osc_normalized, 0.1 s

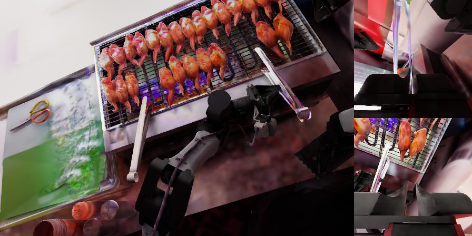R 251 -432 379, 43 3 -90, 4 -100 -1, 22. L 197 -276 255, -40 -92 2, -46 18 -87, 4. Camera 12 -3 890, 44 1 -90, -54 -80 -27

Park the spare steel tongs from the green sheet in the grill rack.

[0.000, 0.000, 0.000, 0.000, 0.000, 0.000, 0.50, 0.000, 0.000, 0.000, 0.000, 0.000, 0.000, 1.00]
